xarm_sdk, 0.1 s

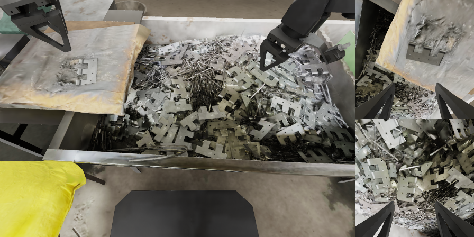R 567 -227 212, 8 5 -100, -66 75 -1, 61. L 534 265 304, 4 -8 -100, 91 42 0, 60. Base. Camera 219 23 503, 51 0 -86, 0 -100 0
right.set_servo_cartesian([567.3, -227.3, 212.1, -179.3, 5.6, -138.8])
right.set_gripper_position(518)
left.set_servo_cartesian([533.6, 264.7, 304.2, 179.8, 5.1, 114.9])
left.set_gripper_position(507)
base.move(0.0, 0.0, 0.0)

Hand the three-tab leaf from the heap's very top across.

right.set_servo_cartesian([567.2, -227.1, 212.3, -179.3, 5.5, -138.8])
right.set_gripper_position(526)
left.set_servo_cartesian([533.5, 264.6, 304.2, 179.8, 5.1, 114.9])
left.set_gripper_position(516)
base.move(10.1, -0.2, 0.0)
